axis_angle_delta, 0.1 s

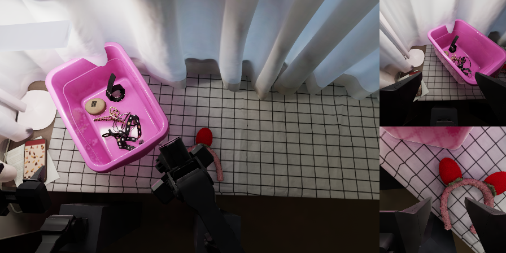R 198 -93 104, 22 19 -96, 72 -70 3, 52. L 153 231 339, 74 1 -68, 1 -100 0, 86. Camera 121 -125 859, 28 1 -96, 6 -100 0

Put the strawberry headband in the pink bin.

right position: -0.4 -0.9 -3.4; rotation: -0.21 0.91 -0.35 3.0; gripper: 5.3
left position: 0.0 0.0 0.0
